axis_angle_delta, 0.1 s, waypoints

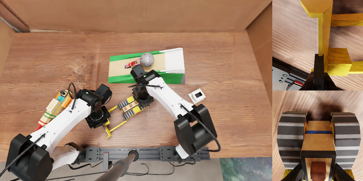R 261 -51 78, -10 19 -98, -87 -50 -1, 31. L 146 135 83, -25 -4 -97, 53 -84 -11, 8. Camera 53 -33 850, 33 0 -95, -1 -100 0

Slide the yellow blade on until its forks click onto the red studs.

right position: -0.6 0.7 -0.1; rotation: 0.74 0.50 0.45 2.8; gripper: 0.0
left position: 1.8 -2.6 0.2; rotation: -0.85 -0.42 -0.31 5.7; gripper: 0.0
